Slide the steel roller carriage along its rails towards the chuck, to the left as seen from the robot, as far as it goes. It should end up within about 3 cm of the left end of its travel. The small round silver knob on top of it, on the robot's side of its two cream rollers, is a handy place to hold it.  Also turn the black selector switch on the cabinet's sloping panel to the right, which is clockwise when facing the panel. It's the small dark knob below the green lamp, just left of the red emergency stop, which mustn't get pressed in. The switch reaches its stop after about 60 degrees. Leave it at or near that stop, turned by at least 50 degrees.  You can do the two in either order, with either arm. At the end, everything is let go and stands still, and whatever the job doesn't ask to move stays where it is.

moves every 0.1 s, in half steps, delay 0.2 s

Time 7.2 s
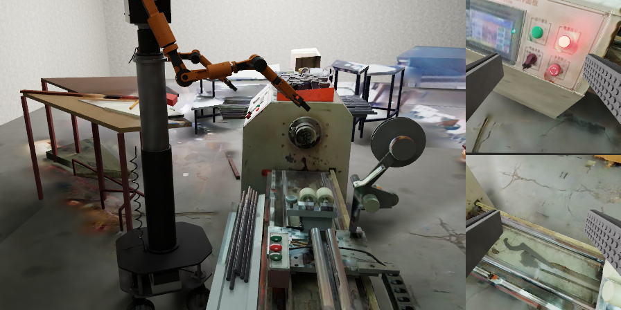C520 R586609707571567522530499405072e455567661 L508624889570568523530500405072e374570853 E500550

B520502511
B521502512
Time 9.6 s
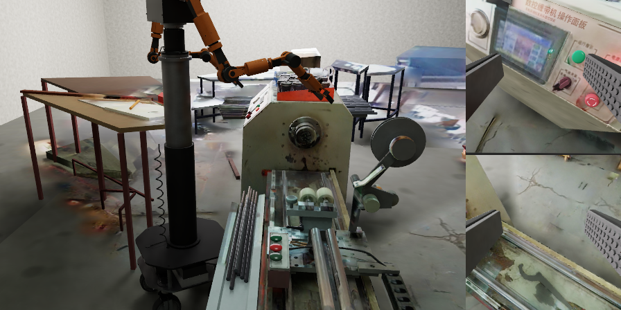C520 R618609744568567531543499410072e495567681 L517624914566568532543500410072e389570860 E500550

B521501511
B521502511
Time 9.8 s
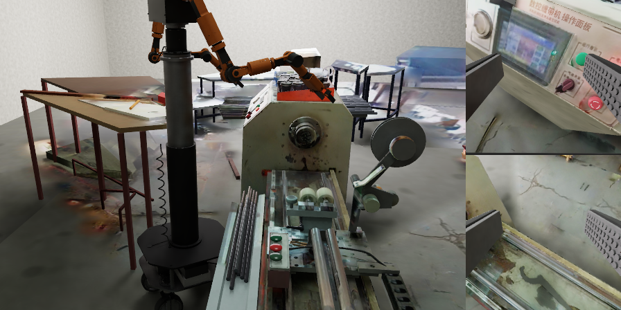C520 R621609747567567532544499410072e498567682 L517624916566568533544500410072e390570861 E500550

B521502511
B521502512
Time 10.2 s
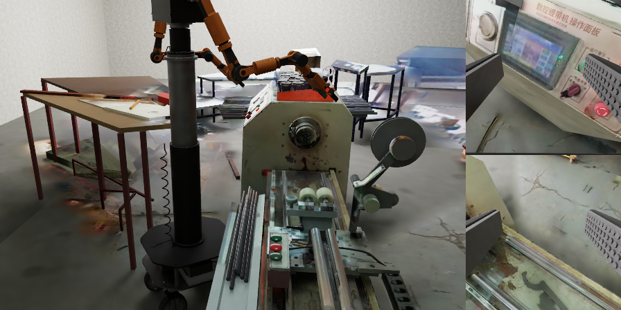C520 R626609754567567533546499411072e505567686 L518624920565568534546500411072e392570862 E500550

B521501511
B520501511
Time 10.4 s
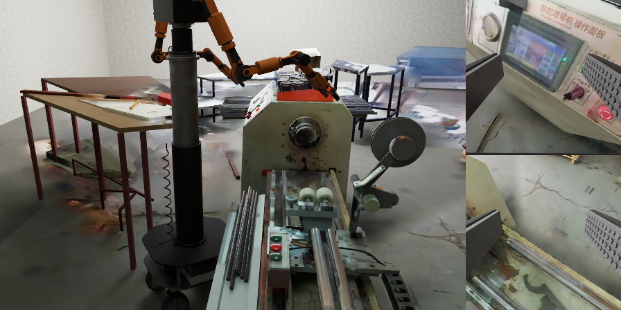C520 R628609757566567534547499412072e508567688 L519624922565568535547500412072e393570863 E500550

B520502511
B520502511
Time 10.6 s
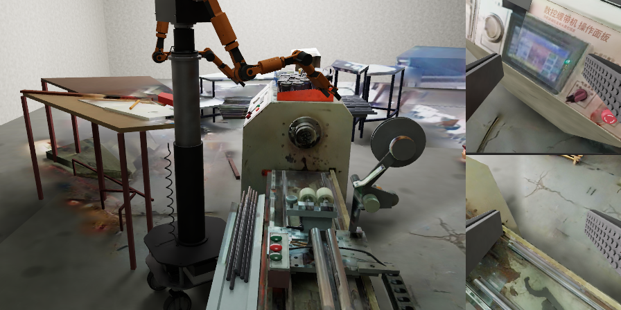C520 R631609761566567535548499412072e511567690 L519624924564568536548500412072e395570864 E500550

B520502511
B521501511
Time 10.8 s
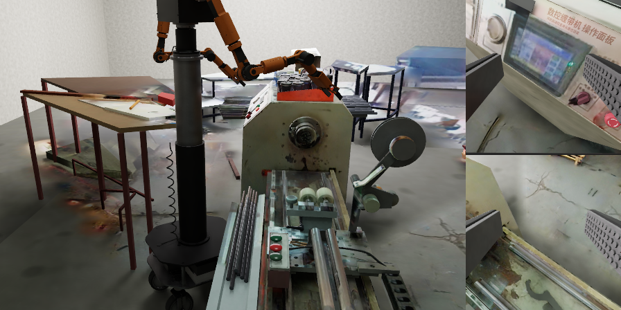C520 R633609764566567536549499413072e514567692 L520624926564568536549500413072e396570865 E500550

B521501511
B521501511
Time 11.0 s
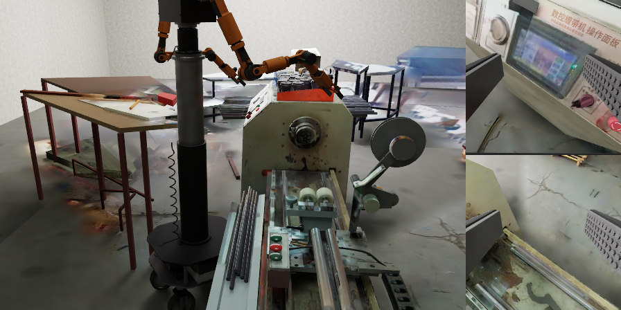C520 R635609767565567536550499413072e517567695 L520624929564568537550500413072e397570865 E500550

B521501511
B521501512
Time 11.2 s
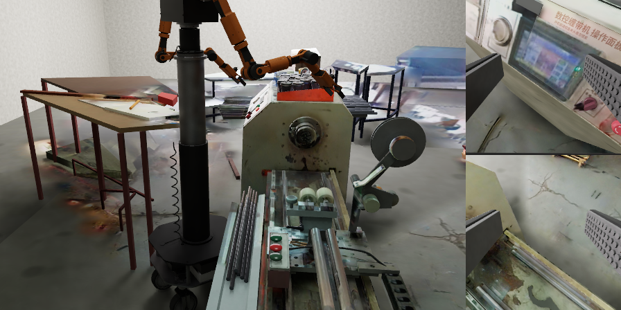C520 R637609771565567537551499414072e520567697 L521624931563568538551500414072e398570866 E500550

B520501512
B520502511
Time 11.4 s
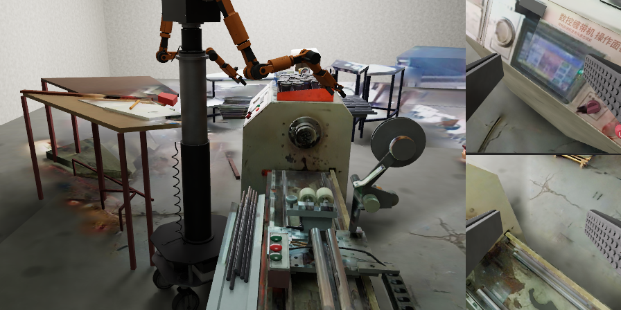C520 R640609774564567538552499414072e523567699 L521624933563568538552500415072e399570867 E500550

B515501508
B511501505
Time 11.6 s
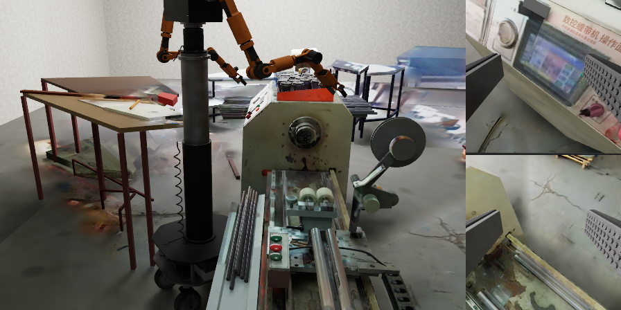C520 R642609778564567539553499415072e526567701 L521624935562568539553500415072e400570868 E500550

B506501503
hold
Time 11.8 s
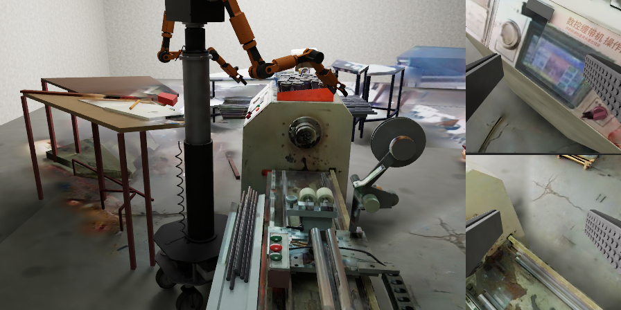C520 R644609781564567539553499415072e529567703 L522624937562568540554500416072e401570868 E500550

hold
hold
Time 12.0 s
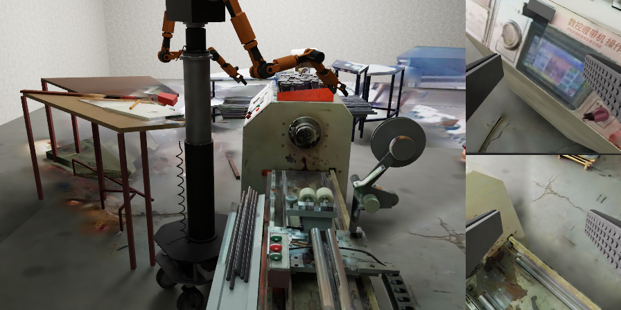C520 R644609782563567539554499416072e530567703 L522624937562568540554500416072e402570869 E500550

hold
L512502493503506499500e498498511
